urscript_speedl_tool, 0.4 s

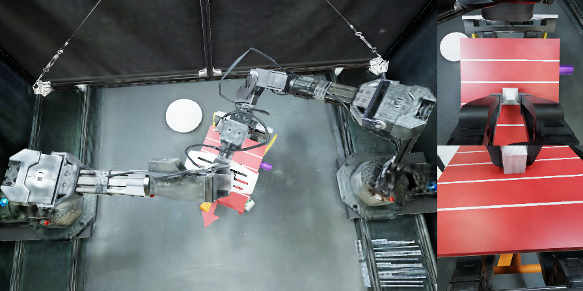R 29 802 234, -29 53 -80, -93 2 36, 36. L 9 724 190, 17 89 42, 93 -1 -36, 20. Camera 981, -1 95 32, 100 1 0

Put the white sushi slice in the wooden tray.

speedl(in_tool([0.004, 0.002, 0.012, 0.00, 0.00, 0.00]), a=5) # right
rq_move(255) # right
speedl(in_tool([0.000, 0.000, 0.000, 0.00, 0.00, 0.00]), a=5) # left
rq_move(254) # left
